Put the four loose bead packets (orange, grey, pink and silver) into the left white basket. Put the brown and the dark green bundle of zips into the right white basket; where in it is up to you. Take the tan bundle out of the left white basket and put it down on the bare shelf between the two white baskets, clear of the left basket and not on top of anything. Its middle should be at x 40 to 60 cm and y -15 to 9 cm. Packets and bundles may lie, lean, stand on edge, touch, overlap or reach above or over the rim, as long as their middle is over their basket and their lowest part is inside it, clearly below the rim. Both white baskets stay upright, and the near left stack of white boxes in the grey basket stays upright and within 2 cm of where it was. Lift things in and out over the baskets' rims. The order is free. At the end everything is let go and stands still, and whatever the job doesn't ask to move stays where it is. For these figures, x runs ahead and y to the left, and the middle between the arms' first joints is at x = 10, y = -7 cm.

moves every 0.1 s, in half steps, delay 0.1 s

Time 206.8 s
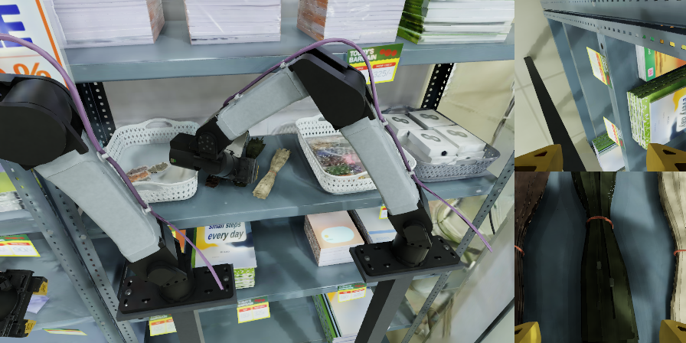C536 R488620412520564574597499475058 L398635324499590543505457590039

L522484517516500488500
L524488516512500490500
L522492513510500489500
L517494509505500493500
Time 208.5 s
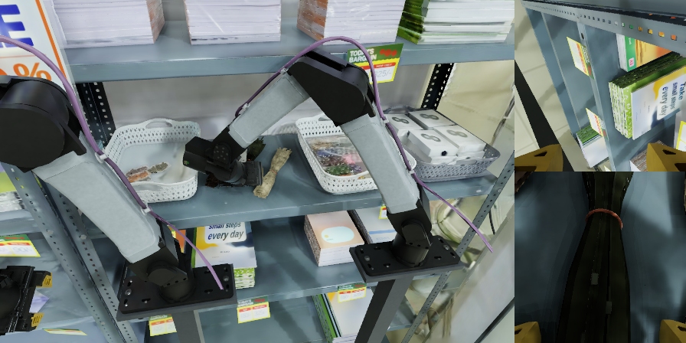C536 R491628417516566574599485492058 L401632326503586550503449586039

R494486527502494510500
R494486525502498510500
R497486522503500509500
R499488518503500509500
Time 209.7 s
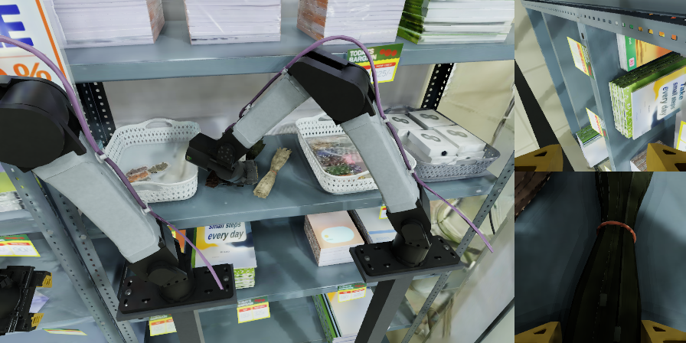C536 R490629420512565575599487495034 L401632326503586550503450586039

R499488506501500504486
R499488504501500504486
R497488504501500504493
R498488502501500504493
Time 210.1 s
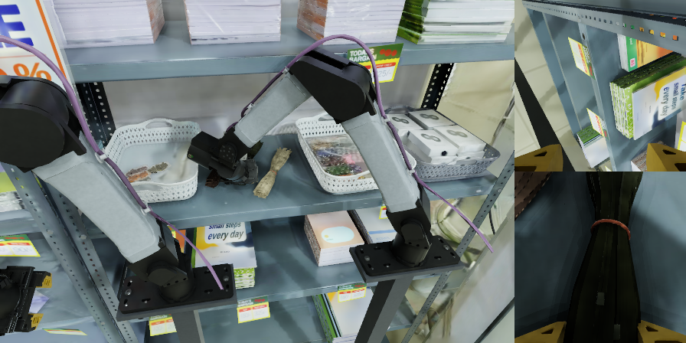C536 R490629421512566575599488495029 L400632326503587550503450586039

R496482501502500502493
R496476501
R496478501
R496482501
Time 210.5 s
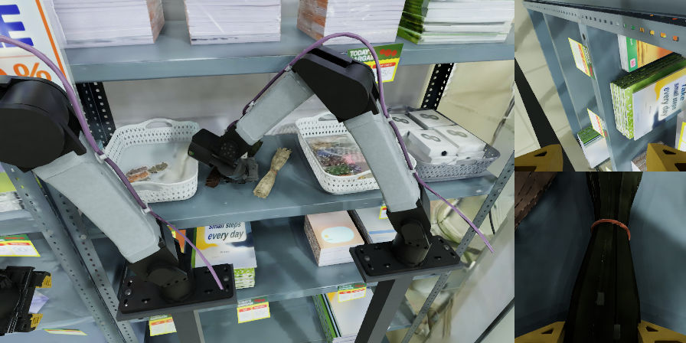C536 R490628421511566574599490495029 L400632326503587550503450587039

R498488502
R498490502
R498490502
R498490502
R498490502
R498490502
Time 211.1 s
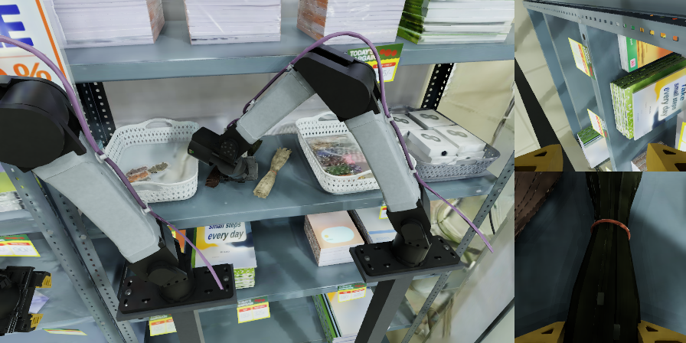C536 R490627421510566575599490495029 L400632326503587550503450587039

R498492502
R500494500
hold
hold
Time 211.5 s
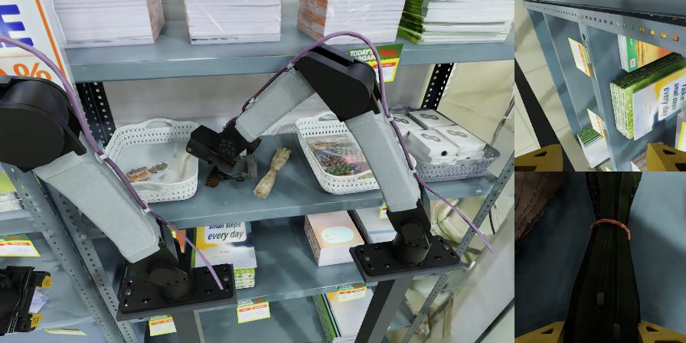C536 R489626421510566575599490495029 L400632326503587550503450587039

hold
hold
hold
R498482490
R495466479
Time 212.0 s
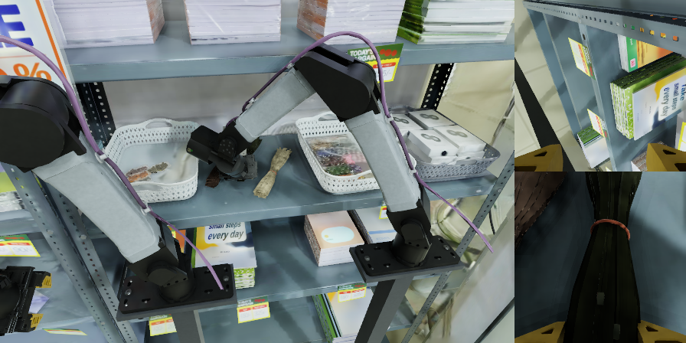C536 R490626421511566574599490495029 L400632326503587550503450587039

R497448469
R494438461
R514432462510500501490
R537432469516500500490
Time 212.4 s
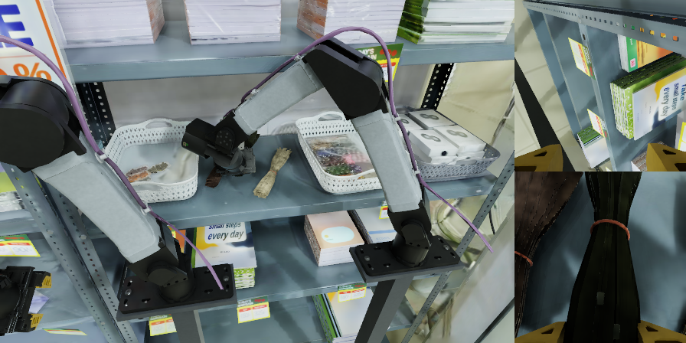C536 R488618417509566575599490497029 L400632326503587550503450587039

R580434482521500495490
R611442488524500487490
R611458499522500485490
R596468508522498487490
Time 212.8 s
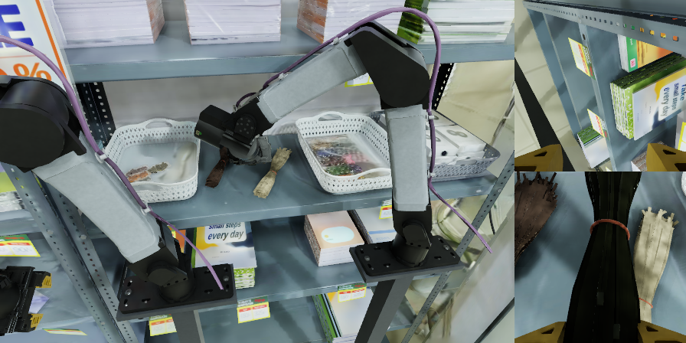C536 R497607413508560580599490497029 L400632326503587550503450587039

R582474518520498489490
R583482525518500489490
R581482526516500490490
R575486526515500492490
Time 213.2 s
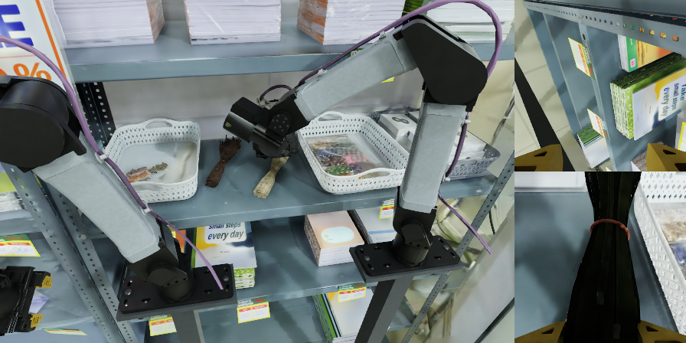C536 R514600414511552585599483497029 L400632326503587550503450587039

R575490526513502492490
R575494527511502492490
R576500530509504493490
R578504530507504495490
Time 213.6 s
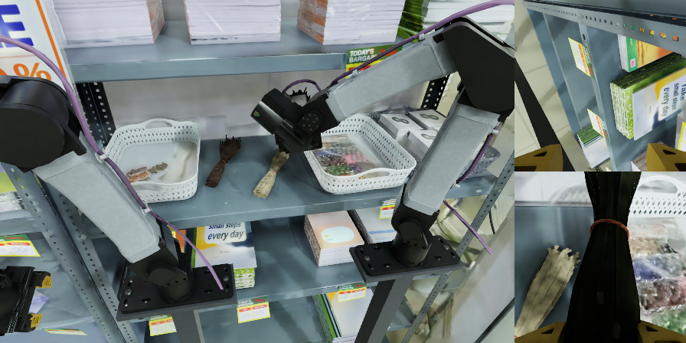C536 R528597417515547587598479494029 L400632326503587550503450587039

R572516531503504496490
R566526532498502498490
R557544535490500502490
R551558534485498506490
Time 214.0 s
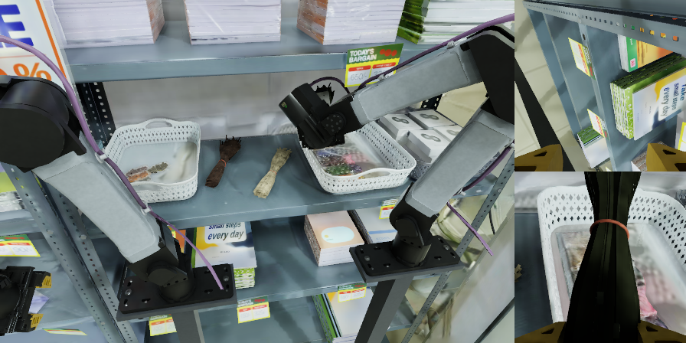C536 R544597422524545586596474487029 L400632326503587550503450587039

R540560532484496510490
R538560528483490516490
R540560528483486522490
R541558526484484524490
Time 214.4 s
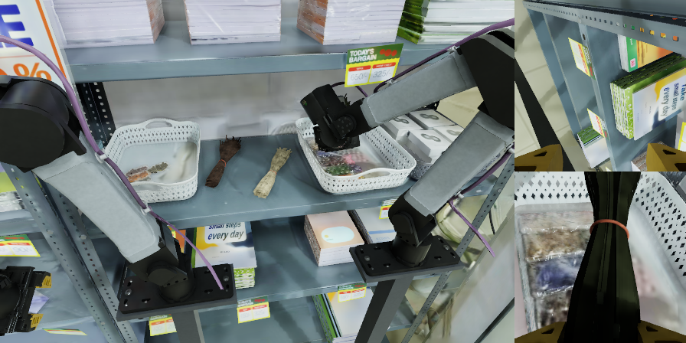C536 R556604426529552580595473484029 L400632326503587550503450587039

R537554526488478528490
R525550524490472529490
R515542524494470529490
R494538523498470526490
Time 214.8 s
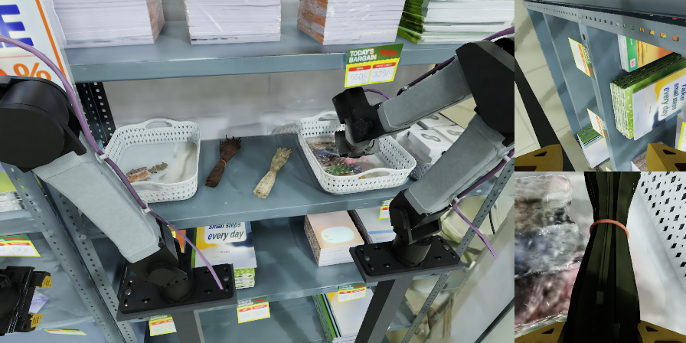C536 R569612428525563573597479486029 L400632326503587550503450587039

R480536523503470523490
R477536521505474519490
R479536519506478517490
R481532517506482515490
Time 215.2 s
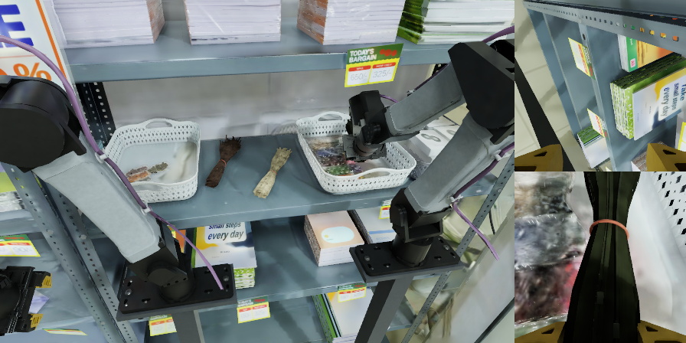C536 R572616429516567573598484492029 L400632326503587550503450587039

R479520517508484513490
R478518515508486513490
R478520513508488511490
R480526511506490511490
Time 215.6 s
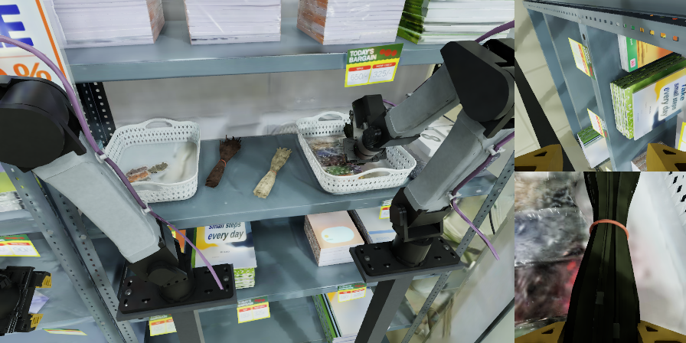C536 R572619430512567573599487496029 L400632326503587550503450587039

R483530507507490509490
R483522507507490509490
R482514509509490509490
R482508511508490511490
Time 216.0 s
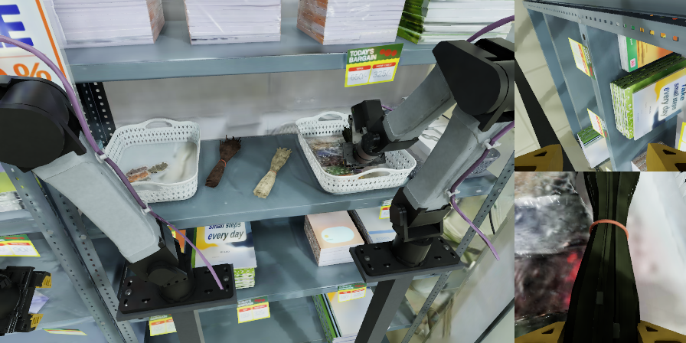C536 R572622429512568573599487496029 L400632326503587550503450587039

R482508509506492511490
R483512507507492509490
R483512507505492509490
R485508508505492509490
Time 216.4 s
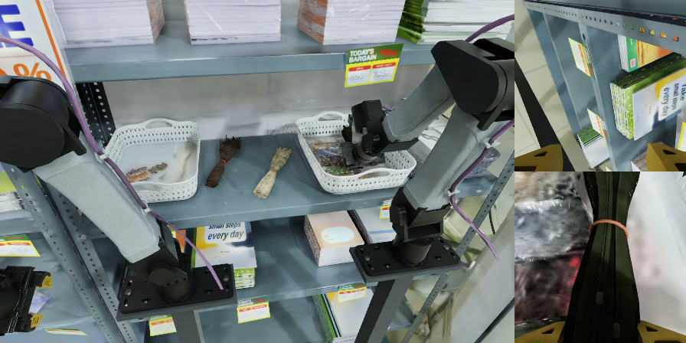C536 R571622430511567573599487496029 L400632326503587550503450587039

R486494512509494507490
R490488515511496506490
R493490509508498503490
R497494506
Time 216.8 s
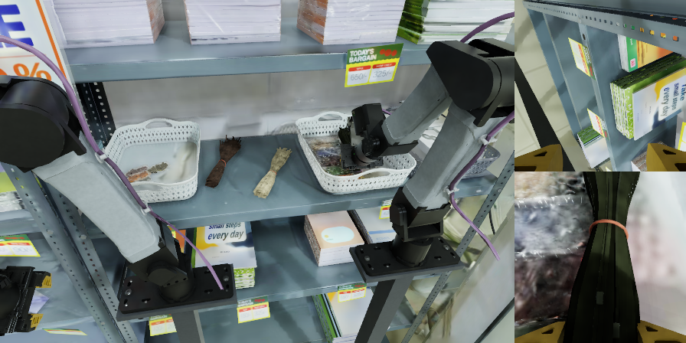C536 R570624430507566574600491499029 L400632326503587550503450587039

R499496504
hold
hold
hold
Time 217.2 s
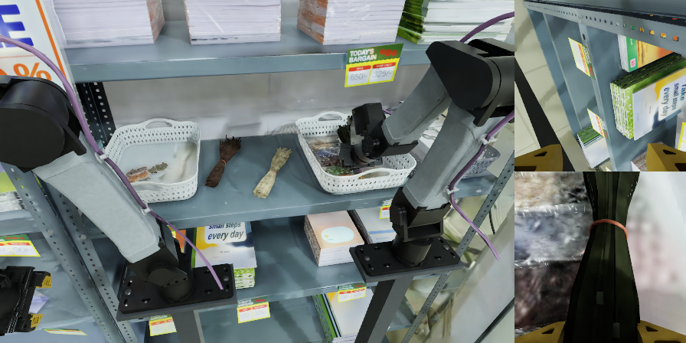C536 R569623431506565575600492500029 L400632326503587550503450587039

hold
R500500500500500500517
R500500500500500500517
R500500498498500500512
hold
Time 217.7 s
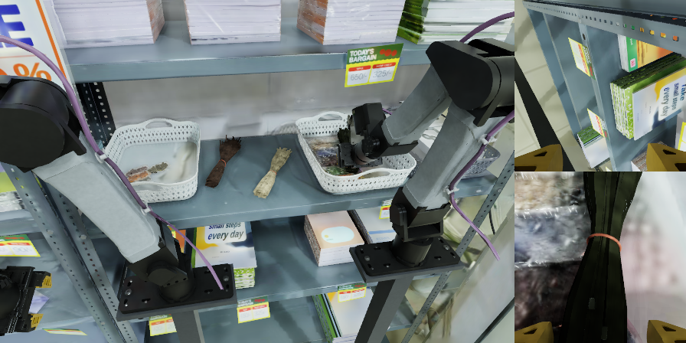C536 R569623431506565576600492499045 L400632326503587550503450587039

hold
hold
R500486498
R498468498
R483438504502500500500
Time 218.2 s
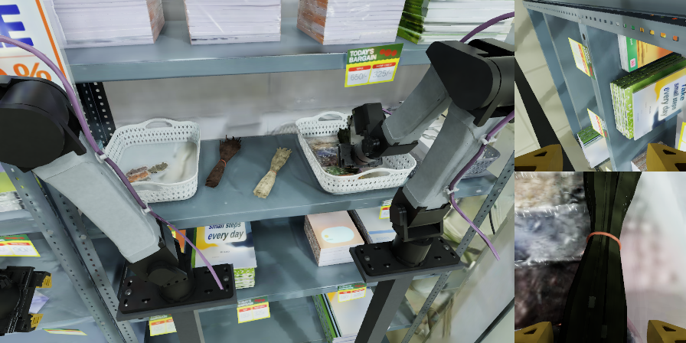C536 R569623431506565576600492500045 L400632326503587550503450587039

R466414509508500503500
R454428509508502503514
R451452505506504503514
R460478500504508503517
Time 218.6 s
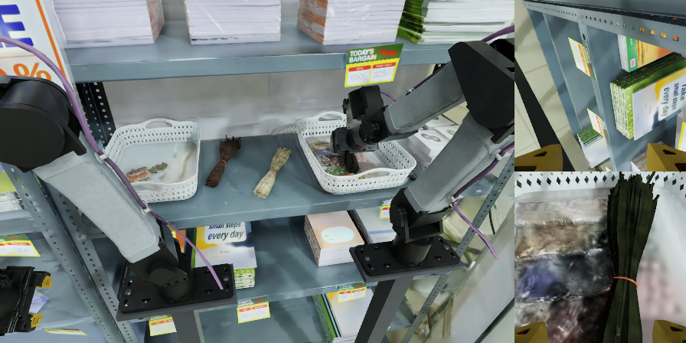C536 R563611434502561580600493503055 L400632326503587550503450587039

R466484499506512503510
R469484503507512505514
R469482507509512505509
R466480511512512504512
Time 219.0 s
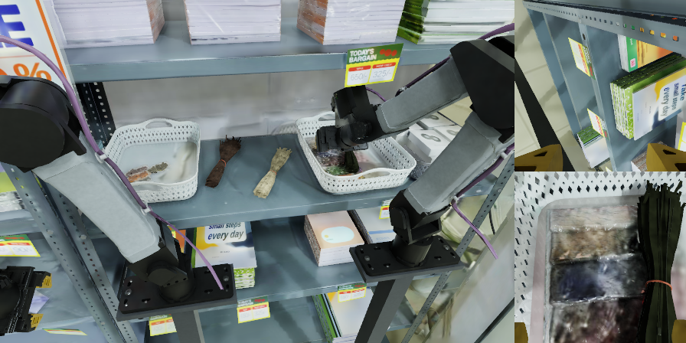C536 R555610433500559580600494505074 L400632326503587550503450587039

R464476513514510504508
R457472516517508505512
R455468515519508507508
R439466513523506508500
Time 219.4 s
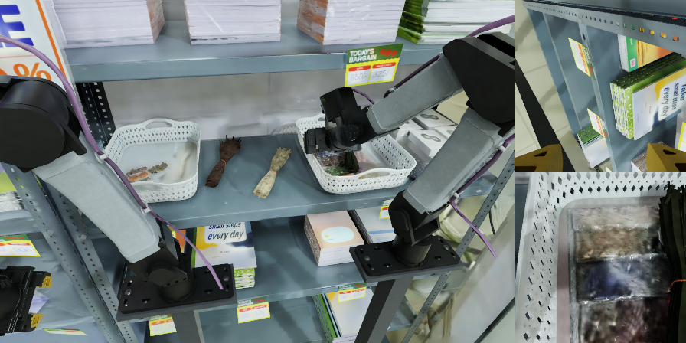C536 R548610432499558581600492506089 L400632326503587550503450587039

R426464509525504506500
R428464509525506506500
R428466507525506508500
R428466505525506508500
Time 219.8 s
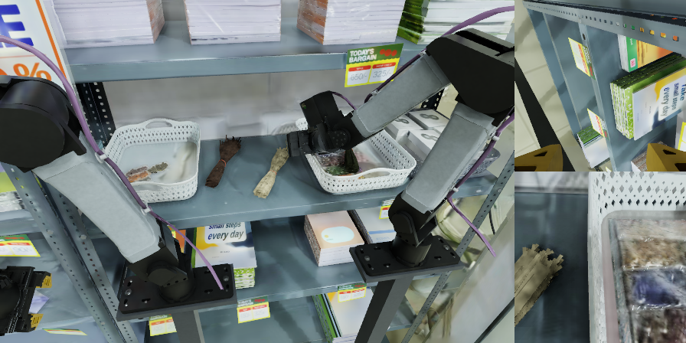C536 R538609431495554584599491511091 L400632326503587550503450587039

R421468500523504508500
R441470503521506509500
R441476503517506511500
R437484501514506512500
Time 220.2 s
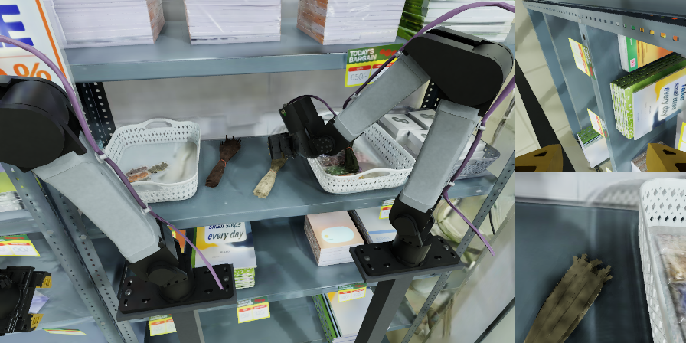C536 R524608429491547588598490516091 L400632326503587550503450587039

R420490496510502514500
R436490496510504514500
R439494501506504515500
R435500500502504516500
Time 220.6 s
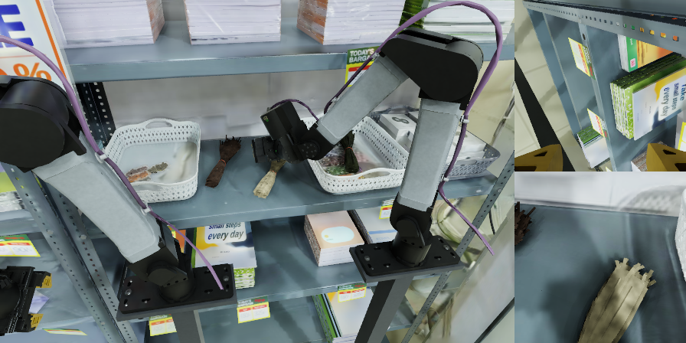C536 R513609427487545588598491519091 L400632326503587550503450587039

R419506498497500518500
R436504496498502514500
R438512495494500513500
R434524494488498512500
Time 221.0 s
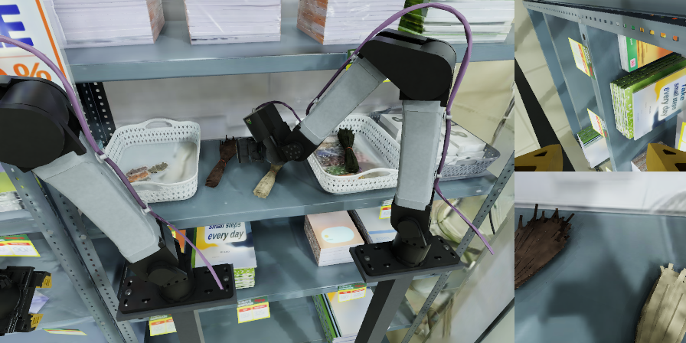C536 R502610427481545588598498522091 L400632326503587550503450587039

R421534490482494511500
R437534486482494509500
R444534483481494507500
R452534485481494505500
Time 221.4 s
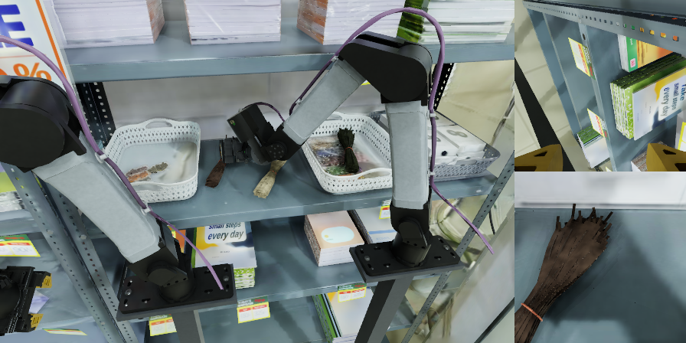C536 R491612427476547585597505525091 L400632326503587550503450587039

R449534488479494505500
R456534485481494503500
R464534484482494501500
R470532485484496502500
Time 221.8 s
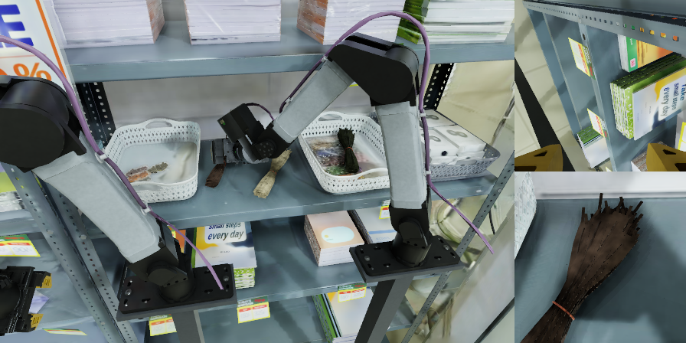C536 R484614427471551581596510528091 L400632326503587550503450587039

R474530486486496500500
R476528486486498500500
R476526486488498500500
R476526486488498500500
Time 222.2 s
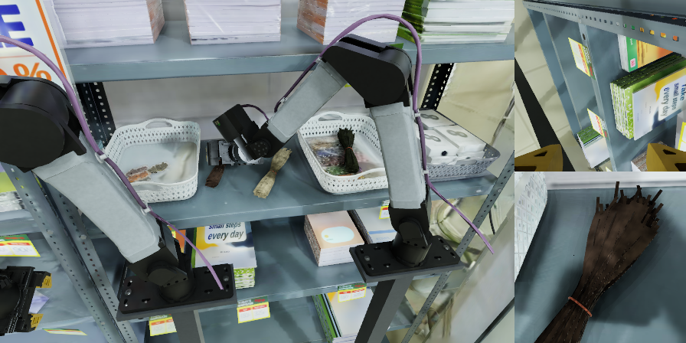C536 R481616427469554578595512529091 L400632326503587550503450587039

R480526487488498500500
R486524488490498499500
R492522489490500499500
R494518489492500497500
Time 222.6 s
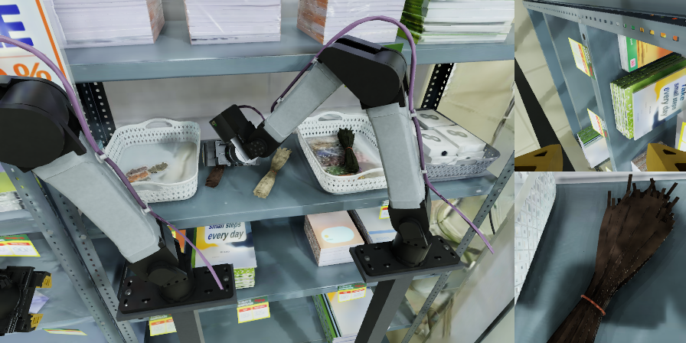C536 R479617426467555577594514530091 L400632326503587550503450587039

R493518491492500497500
R495518491494500497500
R495518491494500497500
R497516491494500497500
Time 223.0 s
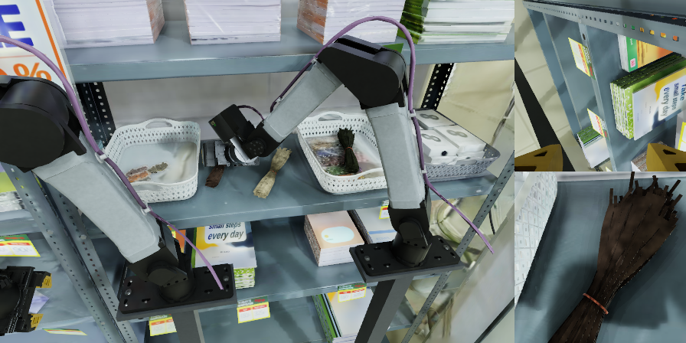C536 R478617426467556576594514530091 L400632326503587550503450587039

R497510493
R498504498
hold
hold
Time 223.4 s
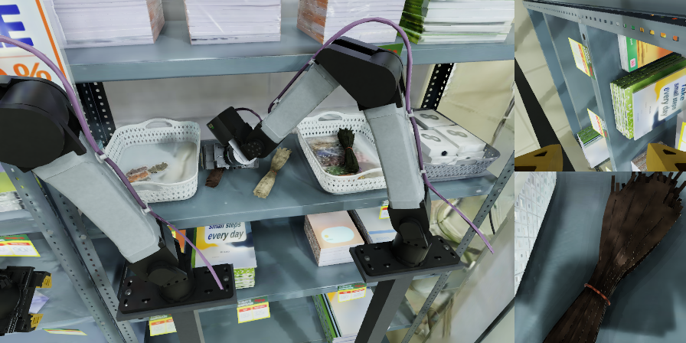C536 R478619425468558575594514530091 L400632326503587550503450587039

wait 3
R496510497494514499495
R493522495488526498495
R493528493486534496500
R509532495487540492500
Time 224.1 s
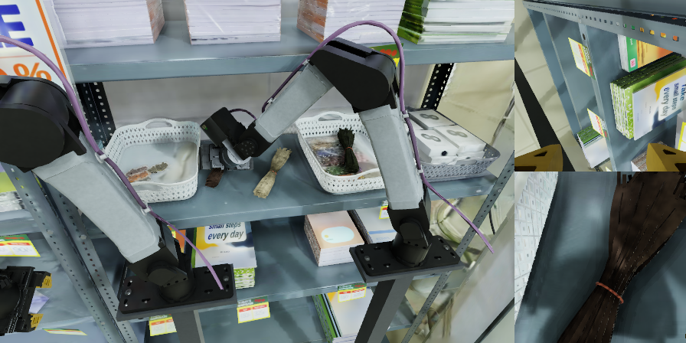C536 R474621425470561573595517525087 L400632326503587550503450587039

R524532500493532491500
R532530505497524491500
R532524505501516490500
R523518506503512492500
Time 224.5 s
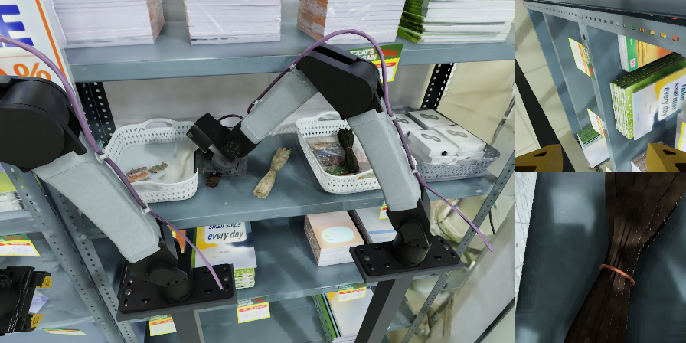C536 R473625423479566572598517513087 L400632326503587550503450587039

R521512507505510493500
R517506507507508495500
R521502507508506485500
R527504506510506475500
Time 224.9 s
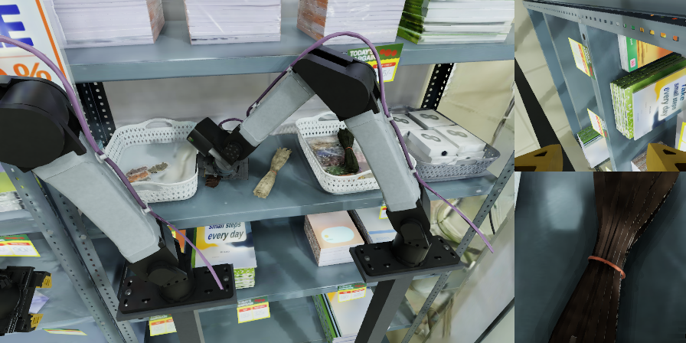C536 R474627423480567572598516511087 L400632326503587550503450587039

R532506503509508467493
R534504501510508463493
R535502499509508469486
R536502501508506477486
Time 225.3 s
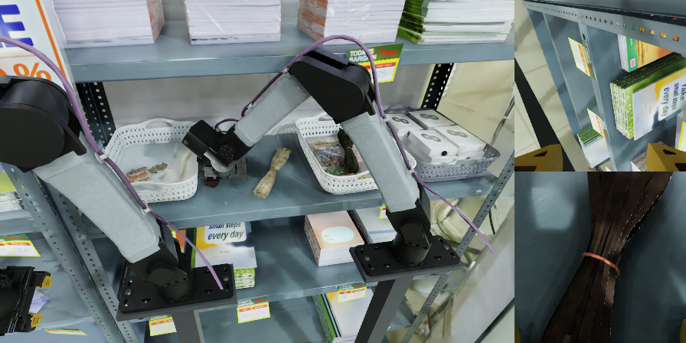C536 R475628423487567573599508510078 L400632326503587550503450587039

R534502503507506483486
R530502504506506485486
R530502504506506485486
R528500504506504485486
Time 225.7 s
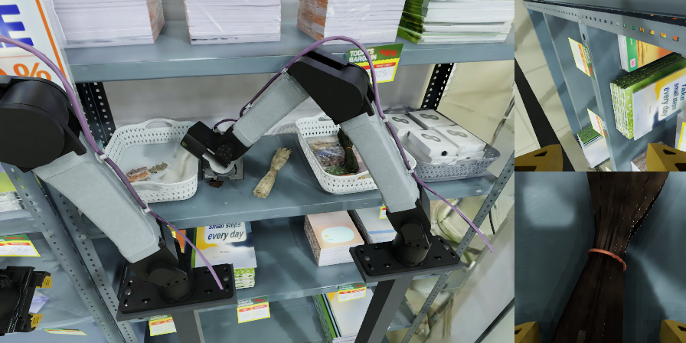C536 R476628422490567574599505510056 L400632326503587550503450587039

R525500506506504487486
R521500505506504489486
R518502503503502492486
R512502502501500494486
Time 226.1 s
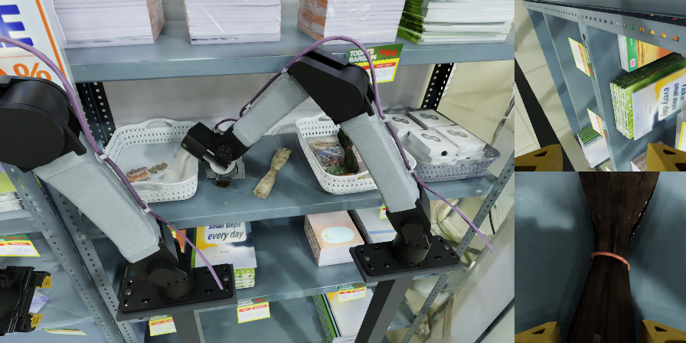C536 R478628423494566575600501508035 L400632326503587550503450587039

R508504501501500496486
R506504499500500498486
R506504499500500498486
R504504499500500498487
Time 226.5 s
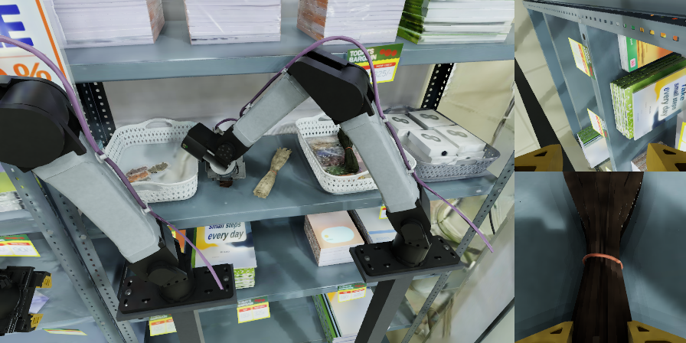C536 R478628423495565576600499507022 L400632326503587550503450587039

R504504499498498498493
R502504498498498498493
R502498498498498500493
R501492496
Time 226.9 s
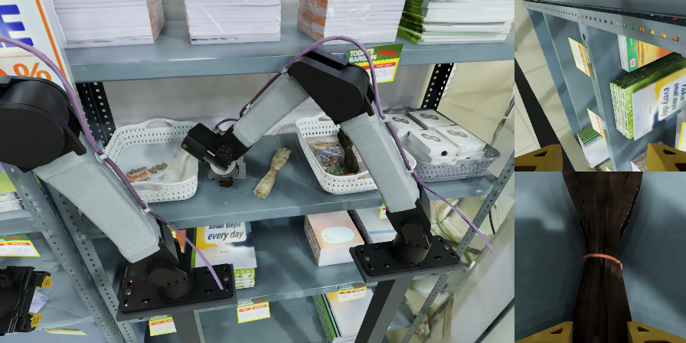C536 R479628423495565576600499507022 L400632326503587550503450587039

R500492498
R501492496
R501492496
R499492496
R499492496
R501492496
R498492498
R498492498
R496492497
R496492497
R496492497
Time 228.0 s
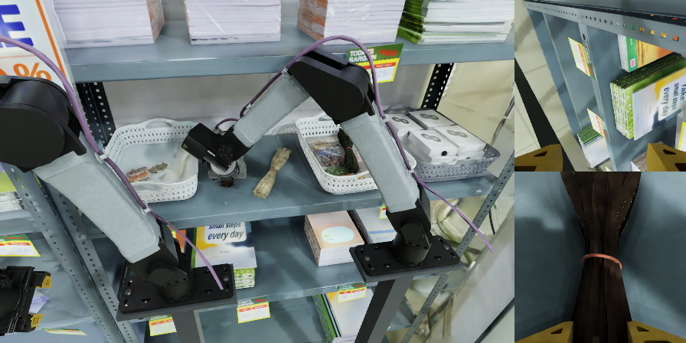C536 R479628423496565576600498508021 L400632326503587550503450587039

R494492499
R494492499
R492494501
R494496501
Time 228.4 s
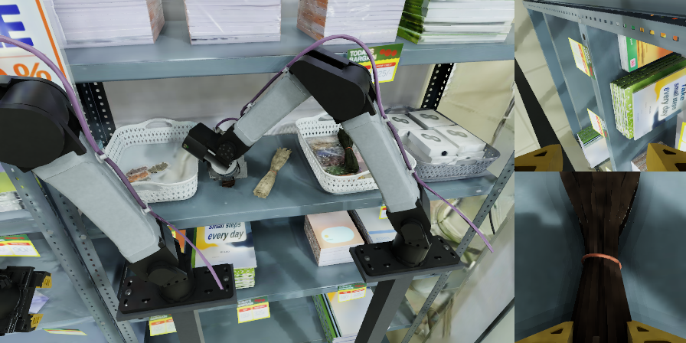C536 R480628423496566575600497508021 L400632326503587550503450587039

R494496501
R494496501
R494496501
R495496503
R495496503
R496496501
R496496501
R496496501
R495496503
R495494503
R497478491
R497462479
R515434466506502501490
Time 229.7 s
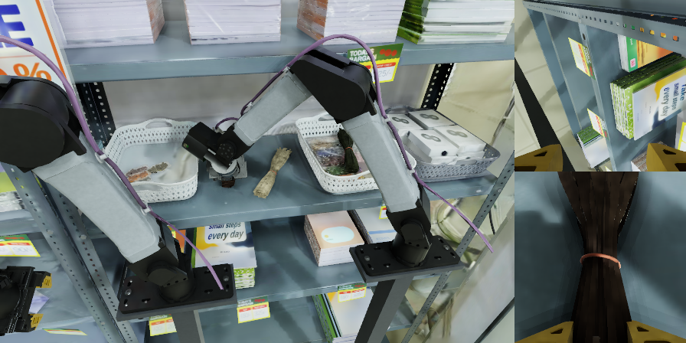C536 R479627422495566575600498509021 L400632326503587550503450587039

R530414452509502497490
R558422462513504494490
R584438480516508488490
R601458499519510483490
